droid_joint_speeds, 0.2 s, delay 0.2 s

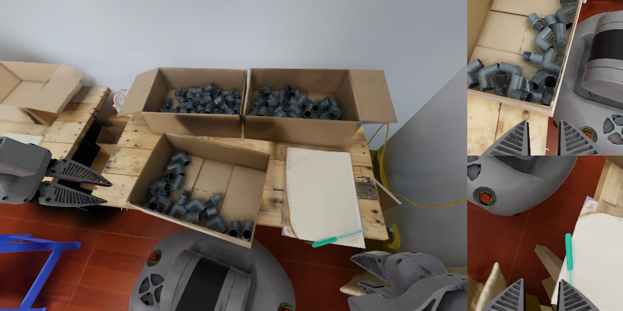R joints -16 -70 -71 -104 -10 -5 78, 295 -306 112, 20 6 -98, 86 46 20, 34. L joints 27 74 52 -113 -18 51 -73, 262 255 158, 17 -34 -92, -95 -30 -7, 30. Base. Camera 230 -108 571, 44 23 -87, 33 -94 -8

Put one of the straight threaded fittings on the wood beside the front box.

[0.00, 0.00, 0.00, 0.00, 0.00, 0.00, 0.00, 0.71, 0.00, 0.00, 0.00, 0.00, 0.00, 0.00, 0.00, 0.75, 0.051, 0.003, -0.03]
